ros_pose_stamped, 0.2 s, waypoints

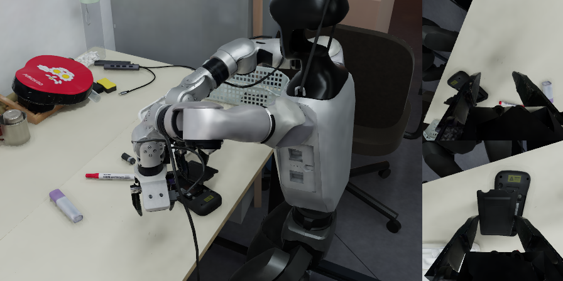R 228 78 61, -23 2 -97, 24 97 -3, 60. L 226 256 79, -1 -1 -100, 78 63 -1, 57. Camera -245 934 828, 37 -73 -58, -89 -45 0
right_pose: {position: {x: 0.2277, y: 0.0784, z: 0.0610}, orientation: {x: -0.121, y: -0.986, z: 0.003, w: 0.115}}
right_gripper: {position: 0.0600}
left_pose: {position: {x: 0.2260, y: 0.2558, z: 0.0793}, orientation: {x: -0.433, y: -0.902, z: 0.004, w: 0.002}}
left_gripper: {position: 0.0567}

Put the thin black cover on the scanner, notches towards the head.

right_pose: {position: {x: 0.2342, y: 0.0894, z: 0.0580}, orientation: {x: -0.136, y: -0.985, z: -0.006, w: 0.110}}
right_gripper: {position: 0.0490}
left_pose: {position: {x: 0.2265, y: 0.2563, z: 0.0797}, orientation: {x: -0.432, y: -0.902, z: 0.000, w: 0.001}}
left_gripper: {position: 0.0563}
